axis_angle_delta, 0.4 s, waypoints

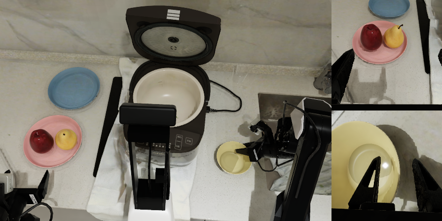R 312 -296 32, 30 62 -72, 64 -69 -34, 37. L 137 339 214, 94 3 -33, 4 -100 2, 101. Camera -104 -43 978, 51 2 -86, 4 -100 0

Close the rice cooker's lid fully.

right position: 0.8 -0.2 9.5; rotation: 0.78 -0.61 0.11 3.4; gripper: 3.8
